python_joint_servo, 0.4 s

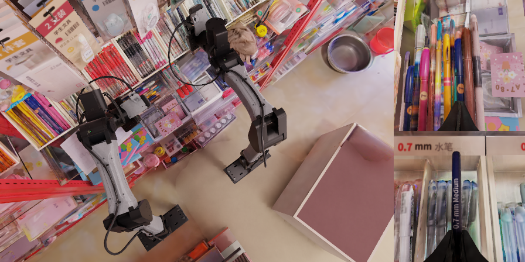R joints -10 96 85 -5 -11 -3, 527 -294 78, 96 1 -27, 1 -100 1, 8. L joints -17 108 118 -71 31 69, 392 19 34, 24 -62 -75, -96 -2 -29, 0. Camera 62 7 802, 18 -13 -98, -59 -81 0
right.servo_j([-0.182, 1.683, 1.483, -0.084, -0.188, -0.059])
right.gripper.move(0.008)
left.servo_j([-0.295, 1.882, 2.055, -1.244, 0.549, 1.210])
left.gripper.move(0.000)

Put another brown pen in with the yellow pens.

right.servo_j([-0.182, 1.693, 1.471, -0.067, -0.165, -0.053])
right.gripper.move(0.000)
